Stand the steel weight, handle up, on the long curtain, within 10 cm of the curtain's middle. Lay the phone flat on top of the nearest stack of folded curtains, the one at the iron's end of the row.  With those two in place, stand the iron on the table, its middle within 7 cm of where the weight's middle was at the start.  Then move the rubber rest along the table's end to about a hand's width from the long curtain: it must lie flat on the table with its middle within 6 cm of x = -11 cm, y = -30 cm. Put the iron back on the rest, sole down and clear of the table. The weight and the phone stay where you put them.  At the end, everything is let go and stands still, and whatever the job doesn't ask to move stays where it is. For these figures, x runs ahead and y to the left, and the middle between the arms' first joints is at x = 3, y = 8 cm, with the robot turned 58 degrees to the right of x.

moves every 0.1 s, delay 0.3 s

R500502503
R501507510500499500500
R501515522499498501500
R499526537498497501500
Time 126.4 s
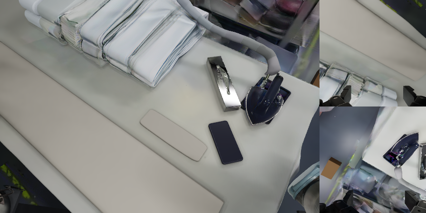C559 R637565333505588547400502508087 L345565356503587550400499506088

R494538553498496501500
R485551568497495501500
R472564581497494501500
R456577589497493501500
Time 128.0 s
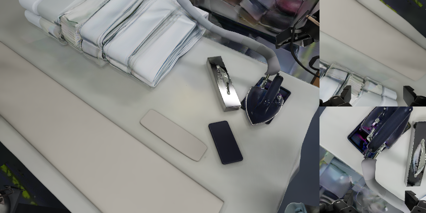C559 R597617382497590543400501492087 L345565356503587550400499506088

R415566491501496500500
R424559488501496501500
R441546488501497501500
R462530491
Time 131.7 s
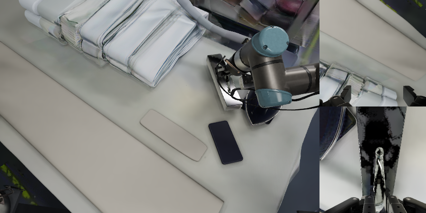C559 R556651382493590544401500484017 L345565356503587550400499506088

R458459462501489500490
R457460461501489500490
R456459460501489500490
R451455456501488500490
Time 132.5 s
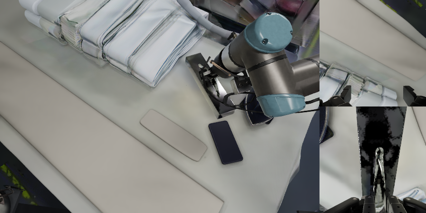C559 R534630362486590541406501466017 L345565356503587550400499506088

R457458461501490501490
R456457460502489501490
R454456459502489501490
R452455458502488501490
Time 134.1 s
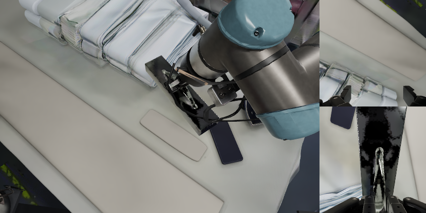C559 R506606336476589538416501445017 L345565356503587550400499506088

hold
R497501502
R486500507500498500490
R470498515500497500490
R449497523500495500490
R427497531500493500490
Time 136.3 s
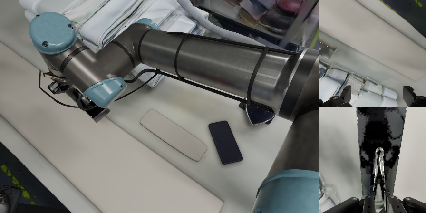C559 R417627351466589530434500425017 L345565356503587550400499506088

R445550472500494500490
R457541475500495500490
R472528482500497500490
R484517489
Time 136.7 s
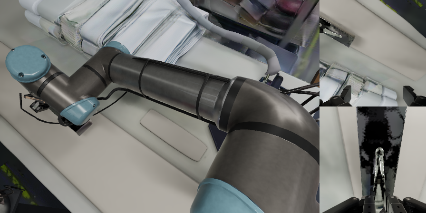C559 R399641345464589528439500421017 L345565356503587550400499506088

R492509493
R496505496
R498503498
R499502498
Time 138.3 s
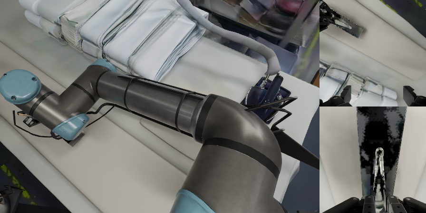C559 R390652339464589527441500419017 L345565356503587550400499506088

R500503501500500500529
R501491500500500500540
R502479500499500499540
R511463497499500499540
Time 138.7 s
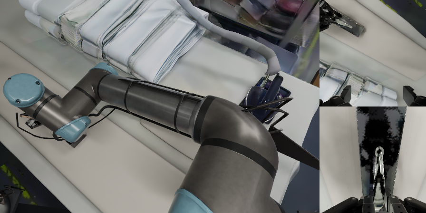C559 R389654339463589527441500419027 L345565356503587550400499506088

R520449494500500499540
R534445490500500500534
R546446486500500500520
R554447483500500500507
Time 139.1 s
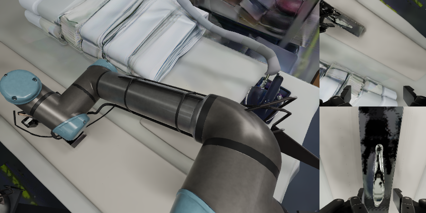C559 R390649339463589527441500419060 L345565356503587550400499506088

R558448482
R557451482
R555455482
R541467487
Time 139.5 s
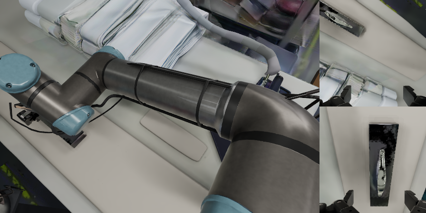C559 R401634336463589527441501419087 L345565356503587550400499506088

R528479491
R516490495
R509496497
R505500498
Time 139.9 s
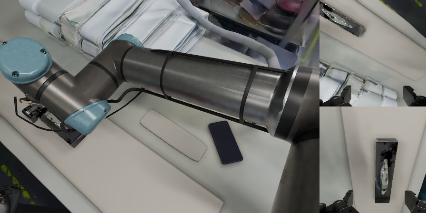C559 R413623332463589527441501419087 L345565356503587550400499506088

R502501499
hold
hold
hold
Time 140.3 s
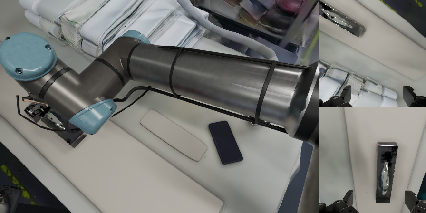C559 R415622332463589527441500419087 L345565356503587550400499506088

hold
hold
hold
hold
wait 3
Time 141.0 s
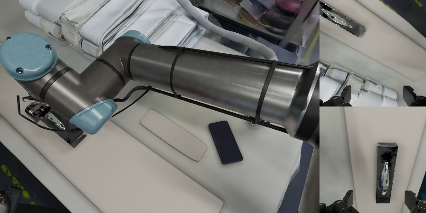C559 R415622332463589527441500419087 L345565356503587550400499506088

hold
R505501502499500499500
R518504509498502498500
R538508519497505497500
R563514530496509496500
R589519537494513494500
R614525541493517493500
R595521532494514494500
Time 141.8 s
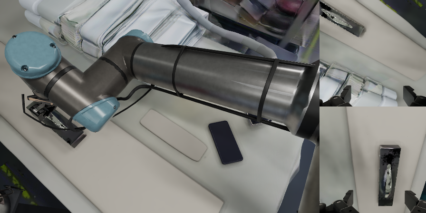C559 R419624334465590526440500420087 L345565356503587550400499506088

R612525529493516494500
R628530523491518493500
R605524516493515495500
R624530509491517494500
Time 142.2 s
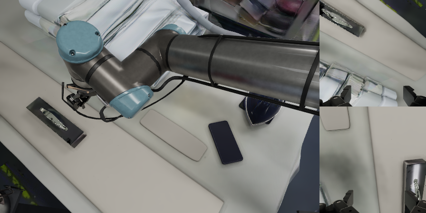C559 R441629343473593525431500428087 L345565356503587550400499506088

R638535499490520493500
R612529496492516494500
R626534485490518494500
R632538472489520494500
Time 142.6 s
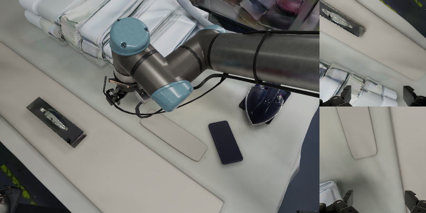C559 R469636348482596522422499438087 L345565356503587550400499506088

R606530475491516495500
R612534463490518495500
R612536453490518495500
R614539443489519495500
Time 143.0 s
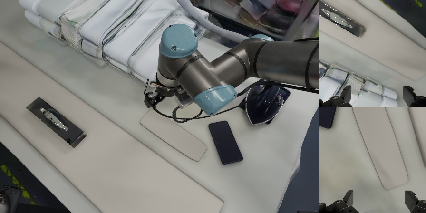C559 R500645345490598516413499450087 L345565356503587550400499506088

R588531452492515497500
R580530449492515497500
R569527450493513498500
R560524453493512498500
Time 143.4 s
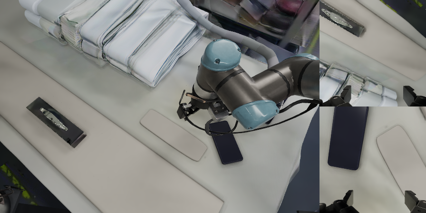C559 R527653335496600508407500464087 L345565356503587550400499506088

R546519461495510498500
R530513473496507499500
R517508484498504500500
R509504492
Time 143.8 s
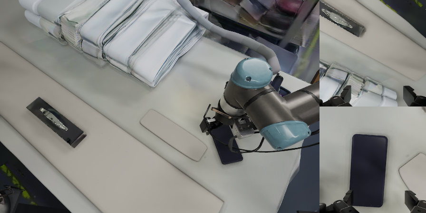C559 R545660324499600502403500475087 L345565356503587550400499506088

R504502496
R502500498
hold
hold
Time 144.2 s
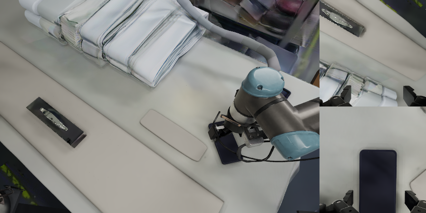C559 R550662319500600500402500479087 L345565356503587550400499506088

hold
hold
hold
hold
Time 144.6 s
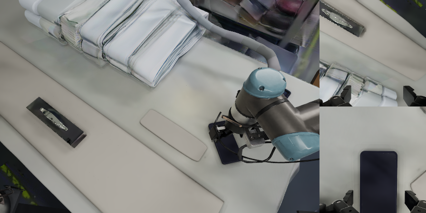C559 R551662318500600500402500479087 L345565356503587550400499506088

R500506501
R499512500
R499518500
R499522499500501499500
R499523499
R499524499
R500520499
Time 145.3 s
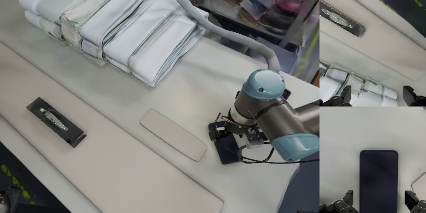C559 R550664318499600500402499479087 L345565356503587550400499506088

R500515499
R500509500500500500472
R500505500500500500472
R499490501500502500472
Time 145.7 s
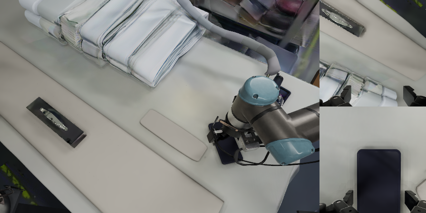C559 R550670318500600500402500480087 L345565356503587550400499506088

R498477503499504500490
R493461508499511500481
R488447514500517500483
R485442517500521500483
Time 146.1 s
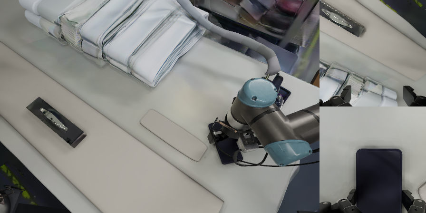C559 R550670318500600500402500481077 L345565356503587550400499506088

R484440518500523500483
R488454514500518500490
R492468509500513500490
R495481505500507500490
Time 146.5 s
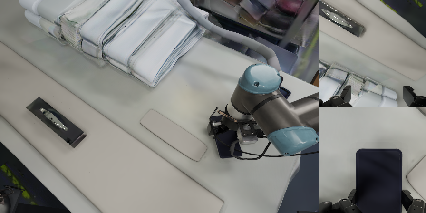C559 R548660321500600500400500492077 L345565356503587550400499506088

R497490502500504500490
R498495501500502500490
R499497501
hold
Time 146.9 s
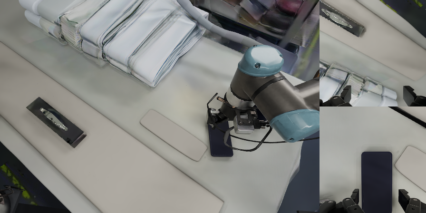C559 R546651324500600500400500505067 L345565356503587550400499506088

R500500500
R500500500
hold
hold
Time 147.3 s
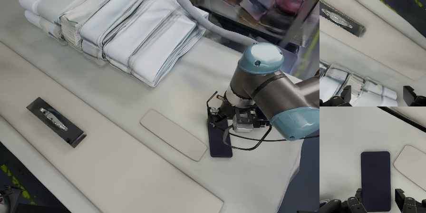C559 R545650324500600500400500506059 L345565356503587550400499506088

R500507500500500500528
R501513499500499500528
R501518499500499500528
R501518499500499500528
R501520499500499500519
